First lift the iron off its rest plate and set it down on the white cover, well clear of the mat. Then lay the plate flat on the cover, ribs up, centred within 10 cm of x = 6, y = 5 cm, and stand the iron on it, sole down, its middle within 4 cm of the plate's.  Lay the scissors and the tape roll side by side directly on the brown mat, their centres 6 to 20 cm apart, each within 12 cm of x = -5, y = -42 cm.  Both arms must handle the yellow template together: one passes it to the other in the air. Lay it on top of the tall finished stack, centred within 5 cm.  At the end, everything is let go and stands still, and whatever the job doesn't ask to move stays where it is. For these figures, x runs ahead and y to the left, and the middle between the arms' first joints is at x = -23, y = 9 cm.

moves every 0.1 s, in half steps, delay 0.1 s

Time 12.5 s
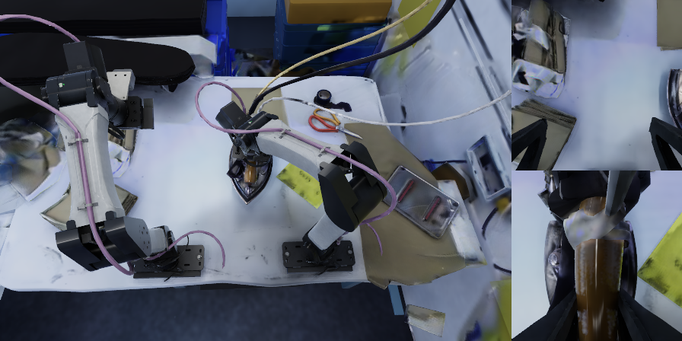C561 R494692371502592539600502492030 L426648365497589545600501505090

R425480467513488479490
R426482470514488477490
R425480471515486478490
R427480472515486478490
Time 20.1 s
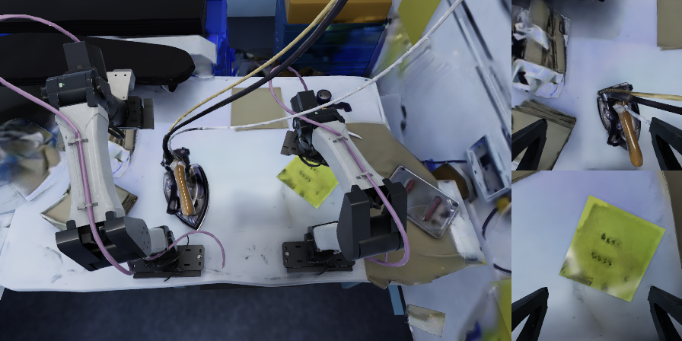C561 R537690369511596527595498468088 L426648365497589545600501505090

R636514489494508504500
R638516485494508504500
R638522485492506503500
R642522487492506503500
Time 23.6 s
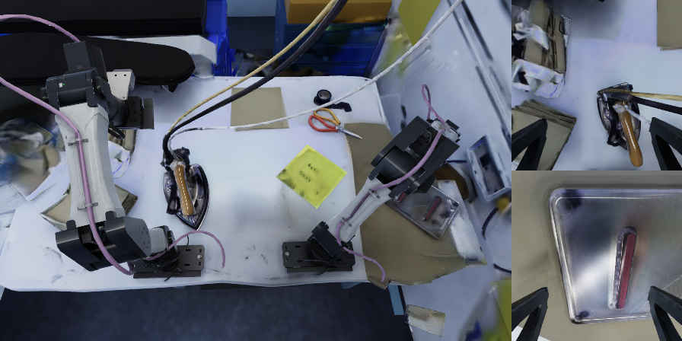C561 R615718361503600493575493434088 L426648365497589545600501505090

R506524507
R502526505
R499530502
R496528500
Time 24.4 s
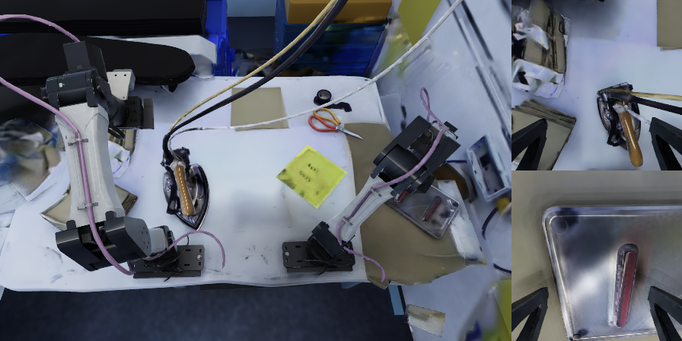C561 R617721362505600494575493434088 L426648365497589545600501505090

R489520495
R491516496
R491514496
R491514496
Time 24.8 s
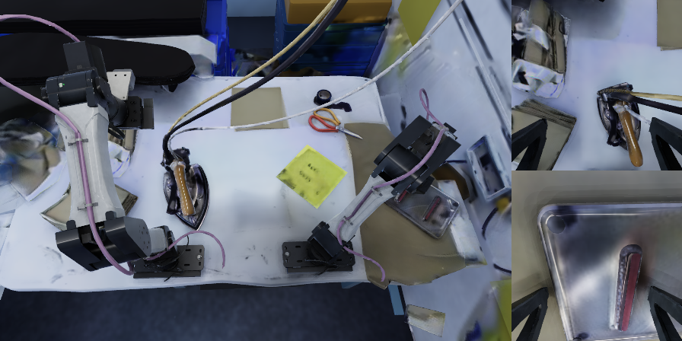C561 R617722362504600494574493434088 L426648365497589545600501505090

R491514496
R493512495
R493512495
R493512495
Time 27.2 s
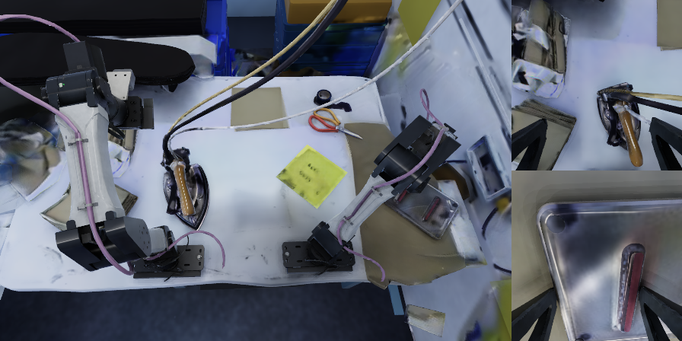C561 R615722361501600492574494433072 L426648365497589545600501505090

R510424506506500492490
R513432510506500490490
R515442511506498490490
R517446511506500490490
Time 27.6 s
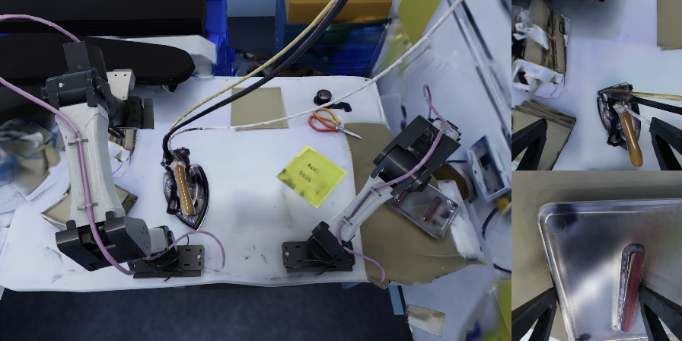C561 R614719360498600490574495433072 L426648365497589545600501505090

R519448512507500488490
R519448512507500488490
R517454511507500488490
R513468505504500491490
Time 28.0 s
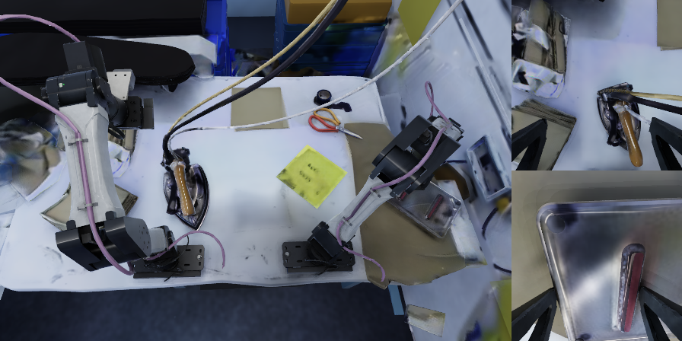C561 R615715361500600492574494433072 L426648365497589545600501505090

R506486500
R502502496
R502506496
R503506497
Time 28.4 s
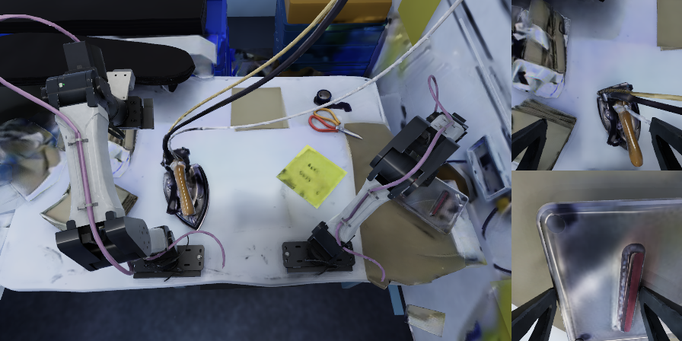C561 R616711362503600494573494432072 L426648365497589545600501505090

R503506499
R502506501
R502506501
R502506501
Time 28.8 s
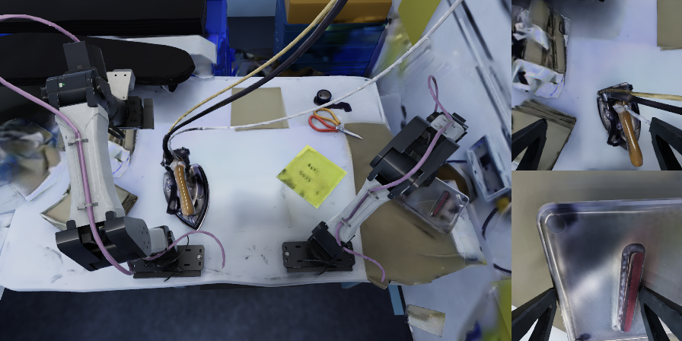C561 R616711362504600493573493432072 L426648365497589545600501505090

R502506501
R500506500
R500506500
R483506504499492502490
R469504507499484502490
R427504515499464502490
R388500525499446502490
R358488535502432501490
R357476543507426499490
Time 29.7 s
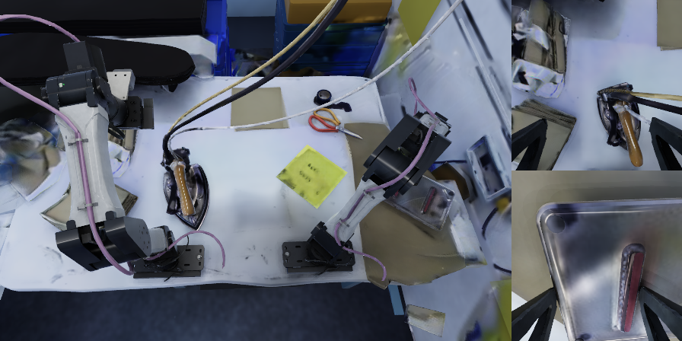C561 R608714363503600491581492442072 L426648365497589545600501505090

R360478542509424499490
R359484537507424499490
R356490534504424502490
R353492530504424502490
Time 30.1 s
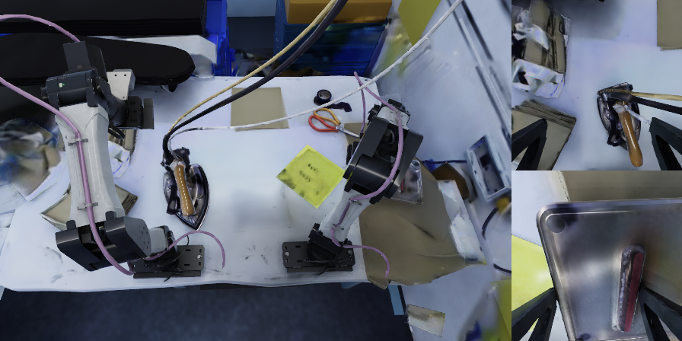C561 R581711369507600494598493483072 L426648365497589545600501505090

R356492523504424502490
R358492515504426502490
R360494505503426503490
R362496499503426503490
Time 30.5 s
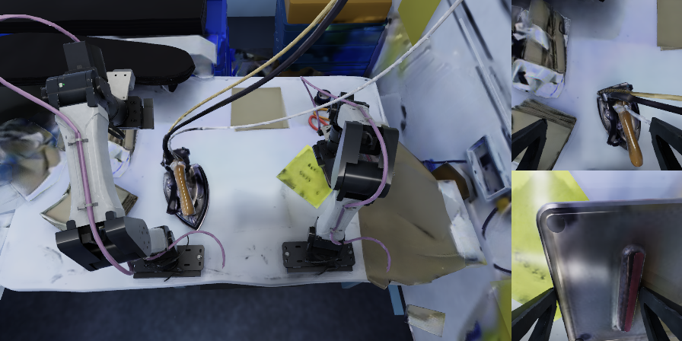C561 R557711373508600497597493524072 L426648365497589545600501505090

R362498489503426503490
R362498482503424503490
R364498472502424505490
R368498469502424505490
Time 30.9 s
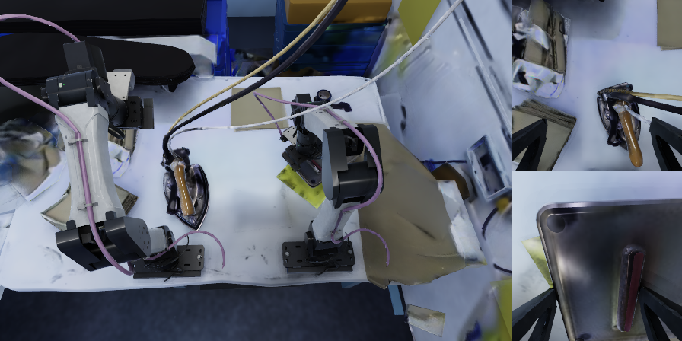C561 R537711371509600500583493556072 L426648365497589545600501505090

R369500461502426505490
R366502458502424505490
R367504456500424506490
R367504456500424506490
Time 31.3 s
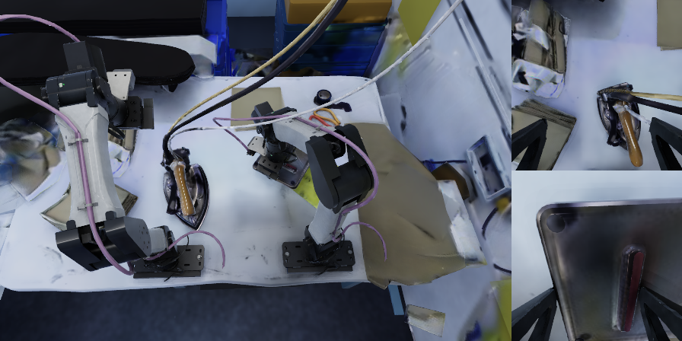C561 R513711364508600504549492587072 L426648365497589545600501505090

R365506460498424506490
R361506464500424506490
R390516474500440506490
R421526481499458508490
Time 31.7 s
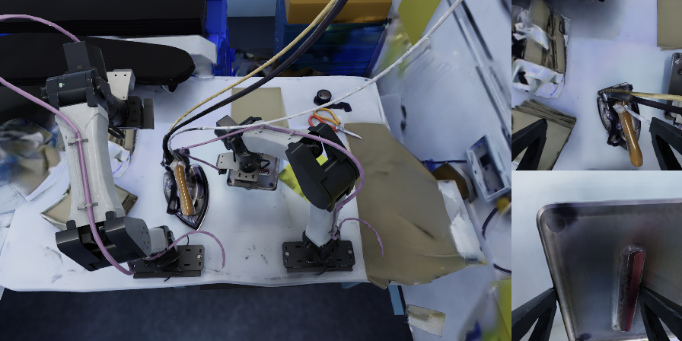C561 R496712357507600506516493598072 L426648365497589545600501505090

R461538490498478506490
R482546497498488506490
R488546497498492506490
R493548495498494506490
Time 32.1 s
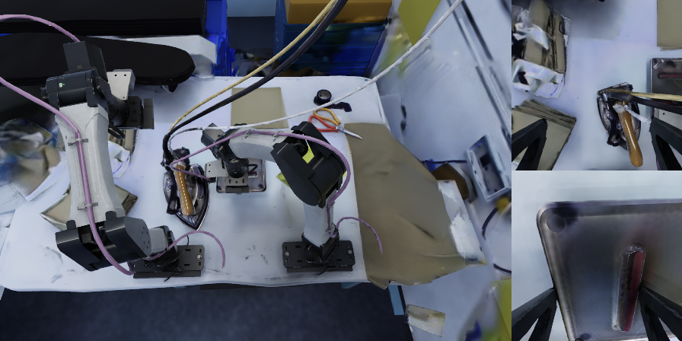C561 R487717355505600507499493600072 L426648365497589545600501505090

R493538495496496505490
R492530494498496506490
R492518494498496506490
R492514492498496506490
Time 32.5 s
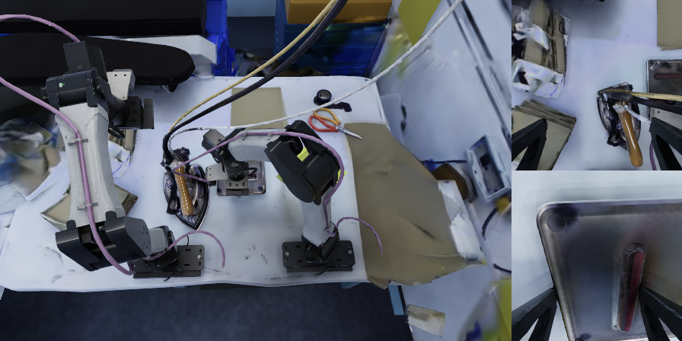C561 R487722355505600508499492600072 L426648365497589545600501505090

R497512492496496505490
R497512490497496503490
R498512488495496502490
R498512488495496502490
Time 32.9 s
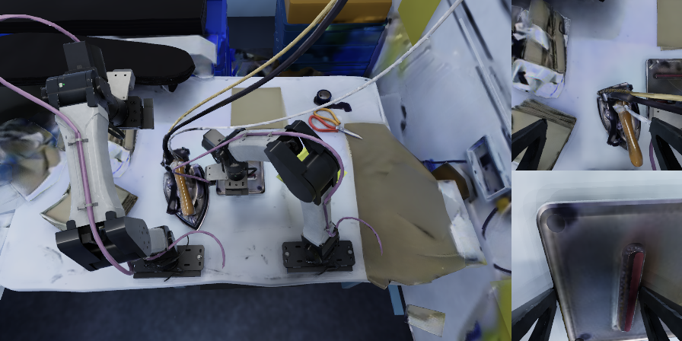C561 R487722356504600508499492600072 L426648365497589545600501505090

R500510489495498502518
R499506493497498503518
R497502497497500503517
R502502494
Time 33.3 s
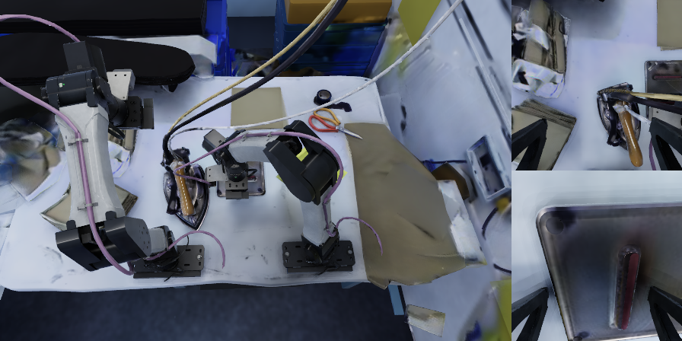C561 R486723356502600508498492600088 L426648365497589545600501505090

R504502491
R505502489
R504502491
R505502493
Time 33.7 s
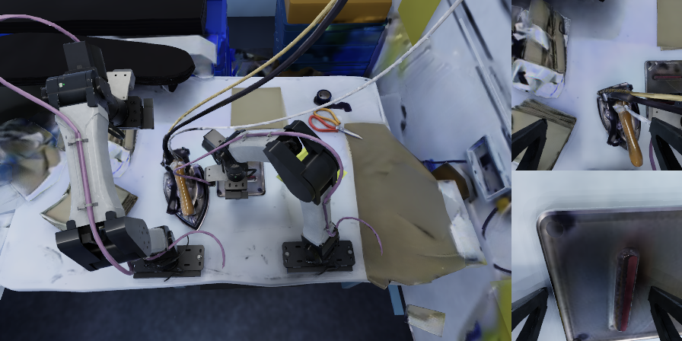C561 R486723356502600508497492600089 L426648365497589545600501505090

R504502495
R504502495
R503502497
hold
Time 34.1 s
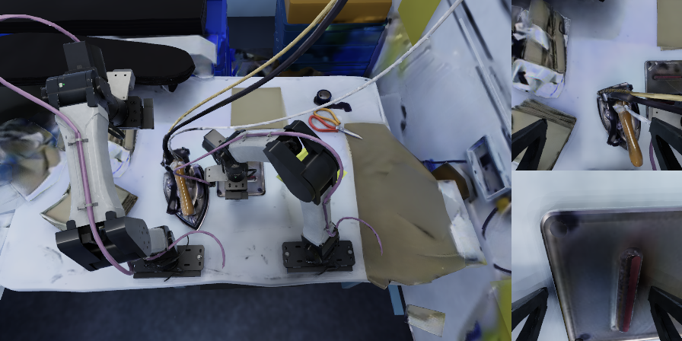C561 R486723355502600507497493600089 L426648365497589545600501505090

hold
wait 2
R500488500
R500474500
R494438498501506503500
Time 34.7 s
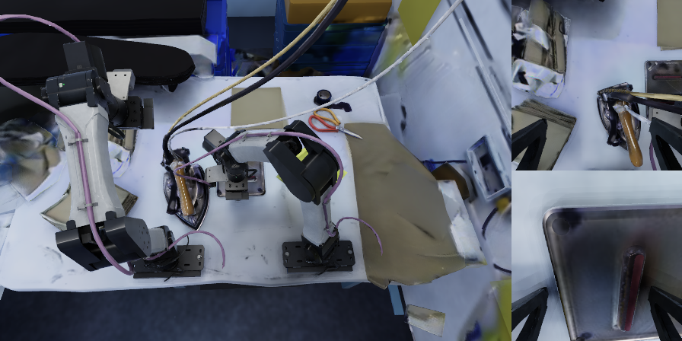C561 R486723355502600506497494600089 L426648365497589545600501505090

R484402498503512508500
R460370488507532520500
R445358475507552531500
R437368454503568536500
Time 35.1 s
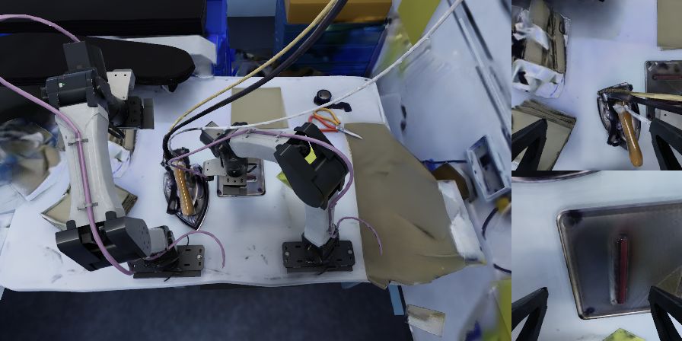C561 R484711354499600507505493600089 L426648365497589545600501505090

R433378448500578537500
R428394453502586538500
R423402462507590540500
R418418473514594538490
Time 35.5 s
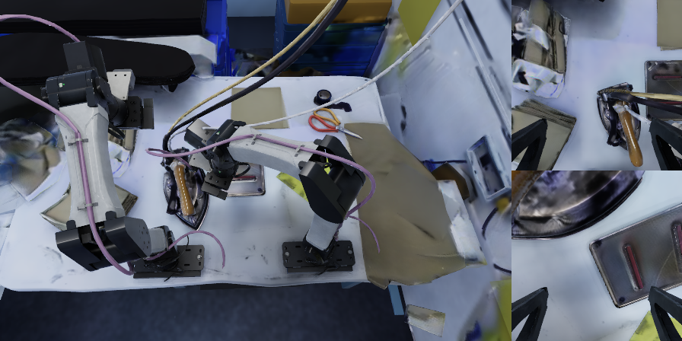C561 R474695345487599510538496593089 L426648365497589545600501505090

R415428485522596537490
R410442498529598536485
R406452509535600536491
R411466517535596532489
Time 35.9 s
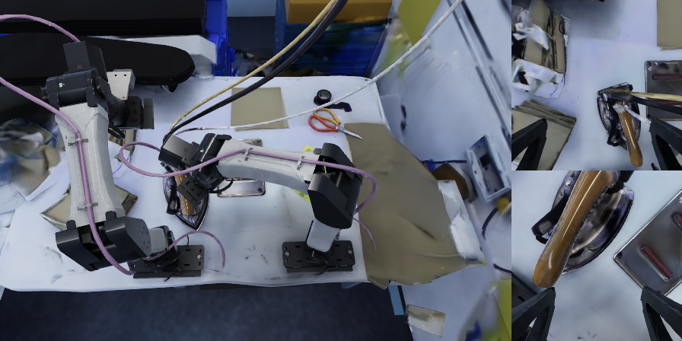C561 R461687339481595523571497571073 L426648365497589545600501505090

R420470521535588530493
R440468525532572528494
R461466525527556524500
R481470525521538517500
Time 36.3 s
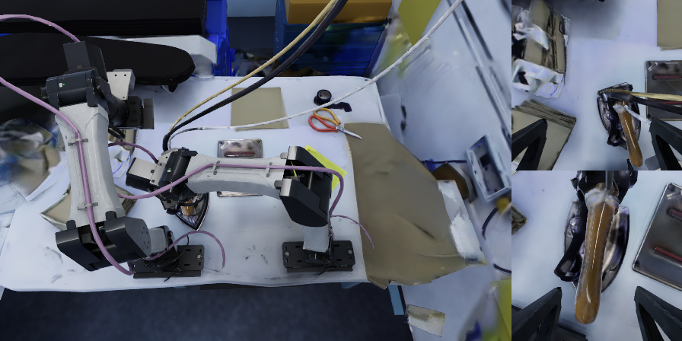C561 R449687338485590541591497541064 L426648365497589545600501505090

R489472521516524513500
R491476518513514510500
R489478515512508507500
R488478513512506507500
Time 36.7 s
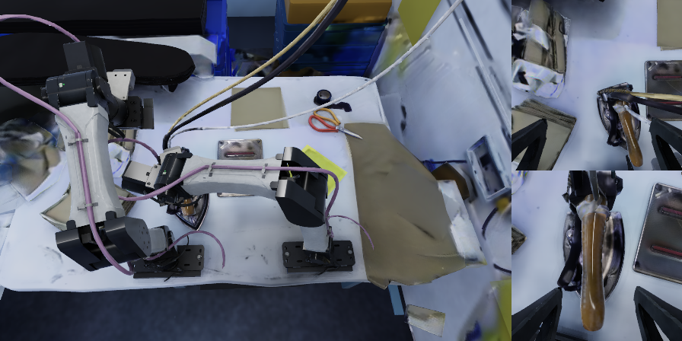C561 R449686340486588545595499531063 L426648365497589545600501505090

R487478512510506506500
R487480510508504506500
R491488507507502503500
R498496506
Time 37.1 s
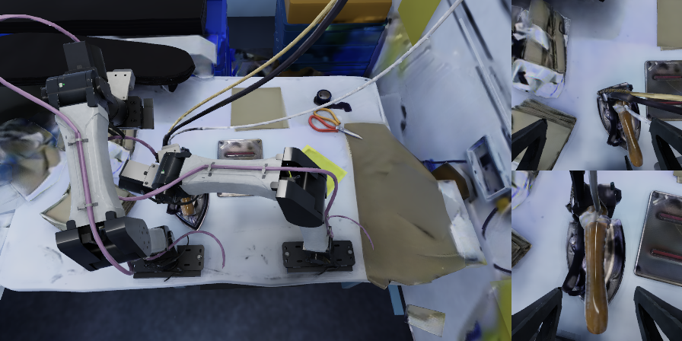C561 R448683341485586549596500529063 L426648365497589545600501505090

hold
hold
hold
hold
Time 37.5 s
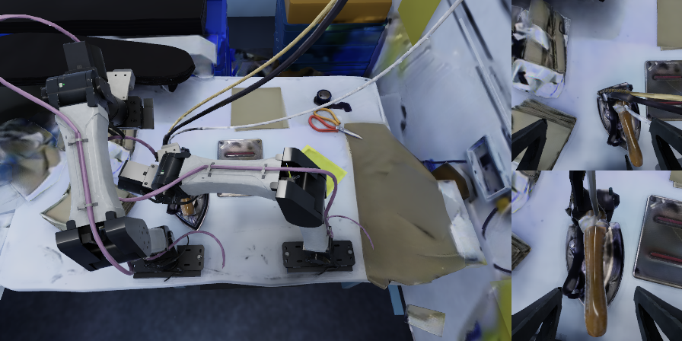C561 R448683342486585550596499529063 L426648365497589545600501505090

R496510505
R493520512
R488548530
R485574546498496499500
R486592550
R483596551497494501500
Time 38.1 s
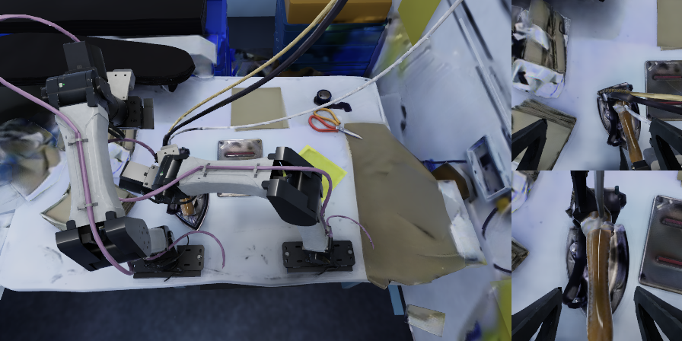C561 R446689345486585551596499529063 L426648365497589545600501505090

R482576529496492505500
R482558512497492507500
R486536503497494507500
R488526502496496505500
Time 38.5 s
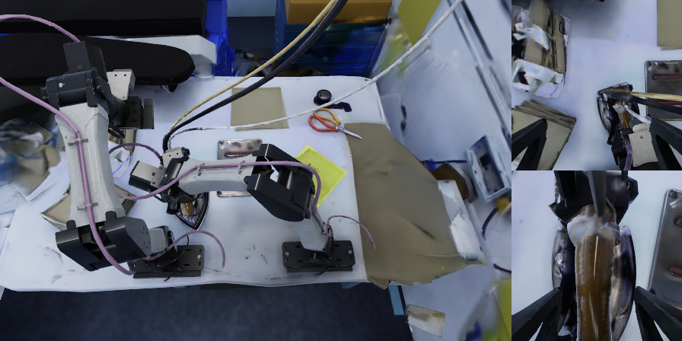C561 R445701350486585551595498530063 L426648365497589545600501505090

R494520500497496503500
R498518499
R503514499
R505512498494498500500
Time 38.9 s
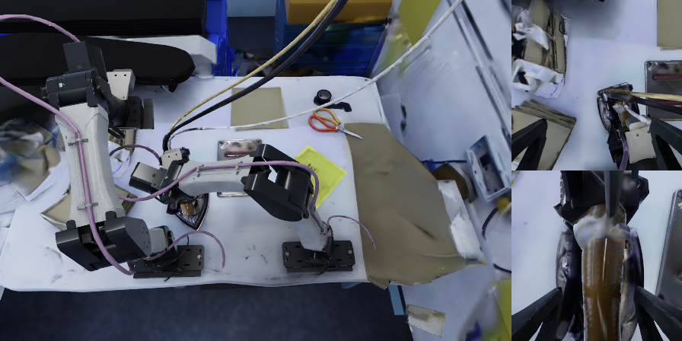C561 R443702351484584552595500530063 L426648365497589545600501505090

R506512496494498498500
R506512496494498498500
R505512498
R504510500
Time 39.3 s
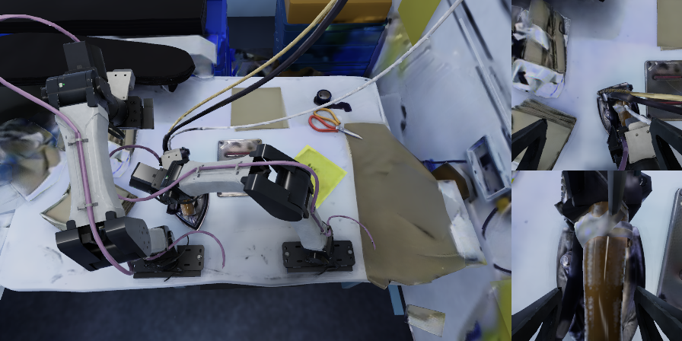C561 R443703350484585551595500531063 L426648365497589545600501505090

R504506502
hold
hold
hold
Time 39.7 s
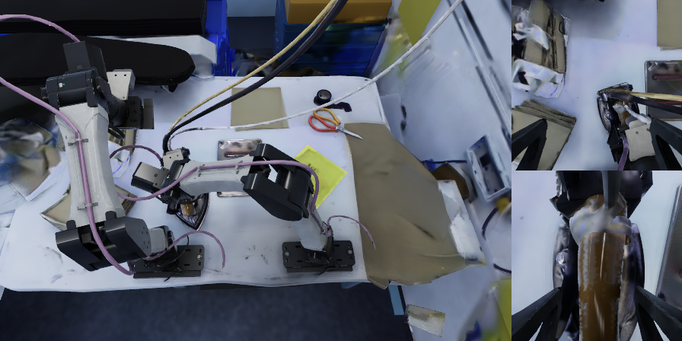C561 R444704350484586549595500531063 L426648365497589545600501505090

hold
R500500500500500500460
R500500500500500500460
R500500500500500500460
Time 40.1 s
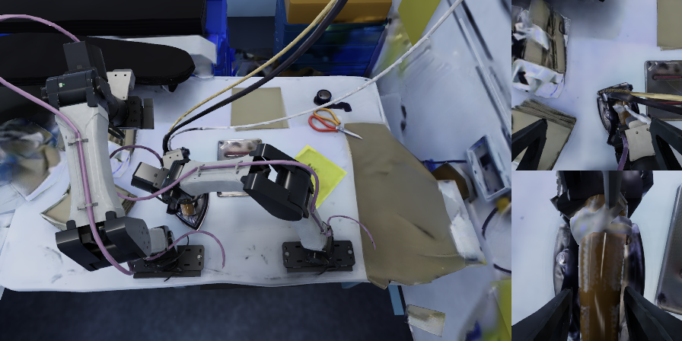C561 R444704350484586549595500531037 L426648365497589545600501505090

R498498499499500502471
R498498499499500502471
R498498499499500502471
R498488499
R498478499
R498454499
R498430499
R498420499
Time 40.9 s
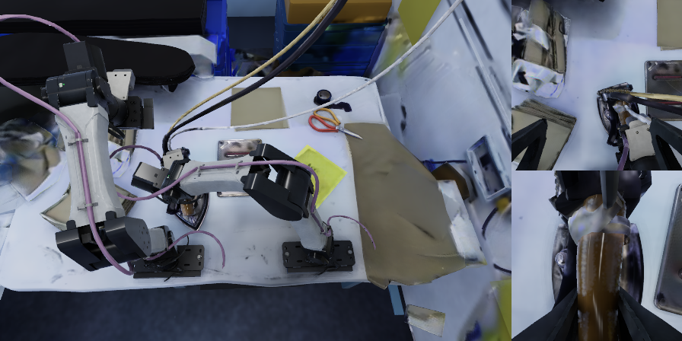C561 R444704350485586549595500531030 L426648365497589545600501505090

R496412500
R497416503507500503490
R494418510510500506490
R490420513514500508490
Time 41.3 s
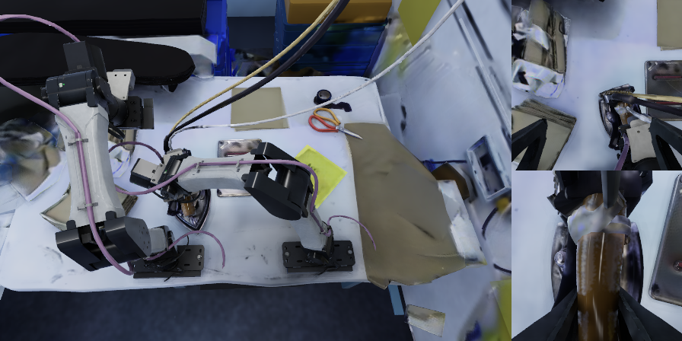C561 R445703349488589544595498530030 L426648365497589545600501505090

R489420517515500511490
R488420514515500511490
R489420517515500511490
R486422518515500511490
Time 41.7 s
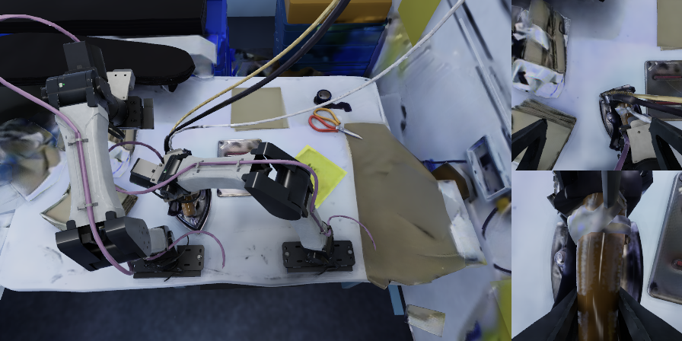C561 R446703348489590543595497531030 L426648365497589545600501505090

R483426519516500513490
R476430521517502518490
R471434523518502520490
R469436522517502522490
